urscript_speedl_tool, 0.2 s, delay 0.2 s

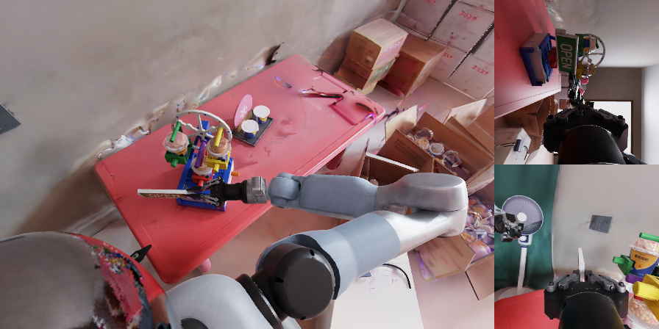R -183 701 360, -99 11 3, 1 -23 97, 11. L -250 672 189, 70 0 72, 0 -100 0, 0. Camera 883, 0 83 55, 100 0 0

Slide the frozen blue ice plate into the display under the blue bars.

speedl(in_tool([-0.130, -0.036, -0.104, -0.17, -0.08, 0.10]), a=5) # right
rq_move(255) # right
speedl(in_tool([0.000, 0.000, 0.000, 0.00, 0.00, 0.00]), a=5) # left
rq_move(255) # left
